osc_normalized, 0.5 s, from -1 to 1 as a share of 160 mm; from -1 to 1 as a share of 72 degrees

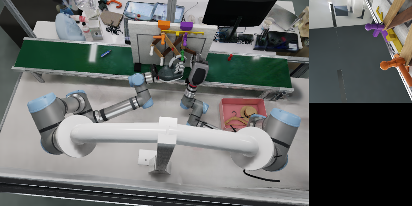R 700 -181 411, 88 43 20, 1 -44 90, 25, tips -35 109 199, -34 150 200, -24 122 123, -46 121 109, -64 115 91. L 647 -97 450, 71 -29 64, -1 -92 -40, 14, tips 40 114 192, 37 143 194, 26 121 119, 47 120 105, 66 113 87. Camera -203 24 1623, 40 3 -92, 8 -100 0

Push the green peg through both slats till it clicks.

[0.002, -0.001, 0.001, 0.000, 0.000, 0.000, 1.00, 0.000, 0.000, 0.000, 0.000, 0.000, 0.000, 0.000, 0.000, 0.000, 0.000, 0.000, 0.000, 0.000, 0.000, 0.000, 0.013, 0.007, 0.007, 0.067, -0.001, 0.000, 1.00, 0.000, 0.000, 0.000, 0.000, 0.000, 0.000, 0.000, 0.000, 0.000, 0.000, 0.000, 0.000, 0.000, 0.000, 0.000]
